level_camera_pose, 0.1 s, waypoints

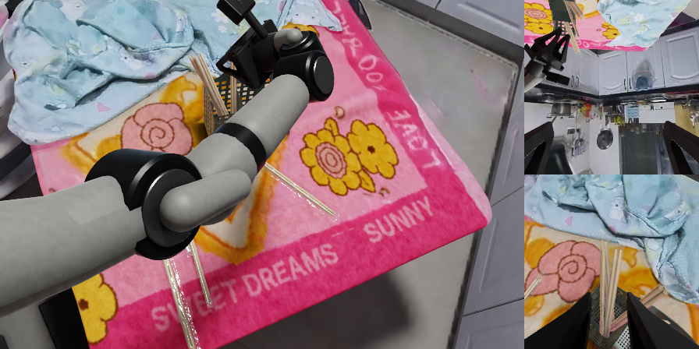R 24 579 521, -62 69 38, 51 -1 86, 29. L -250 337 492, 65 62 44, -55 -1 84, 89. Camera 788, 13 88 46, 99 -15 0
R506645380438569538551499586029 L438584373565562544445499584089

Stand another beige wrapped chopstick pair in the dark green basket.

R507640378437569536551501586030
